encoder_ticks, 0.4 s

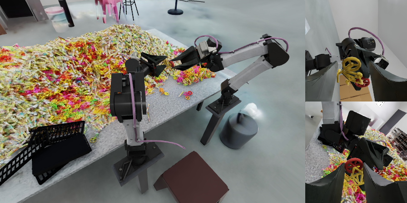R joints 40 60 27 53 -47 -24, 176 -11 313, 2 97 23, 77 -16 61, 30. L joints -30 84 36 65 47 -97, 235 1 299, 20 -96 19, -13 17 98, 54. Camera -263 416 686, 57 -40 -72, -57 -82 0
2507,2736,2356,2654,1512,1770,30,1703,3007,2456,2785,2579,947,54

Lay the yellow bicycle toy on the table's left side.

2507,2735,2362,2652,1512,1769,24,1703,3008,2456,2783,2578,949,55
